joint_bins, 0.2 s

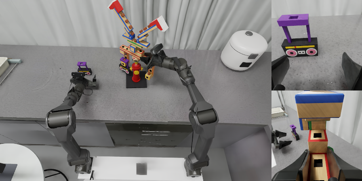R joints 14 108 -107 63 44 -66, 490 -20 251, 56 78 -29, 81 -59 -2, 31. L joints 11 100 -55 36 -21 -25, 493 346 54, 92 -2 -40, -6 -99 -9, 99. Camera -145 11 870, 55 1 -83, 3 -100 0

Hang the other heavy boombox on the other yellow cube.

128 128 128 128 128 128 0 130 130 132 102 122 143 255
